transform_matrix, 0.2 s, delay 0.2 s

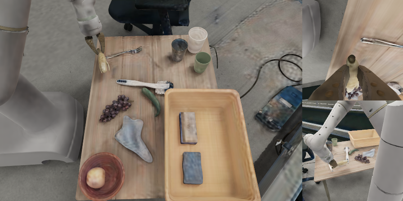R 336 210 75, 14 -40 -91, 94 33 0, 25. Camera 543 -423 774, 2 46 -89, 100 -6 -1
matrix: -0.297 0.945 0.140 0.336 0.856 0.328 -0.400 0.210 -0.424 0.001 -0.906 0.075; gripper: 0.025

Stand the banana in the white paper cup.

matrix: -0.299 0.945 0.133 0.396 0.875 0.328 -0.357 0.218 -0.381 0.010 -0.925 0.111; gripper: 0.000
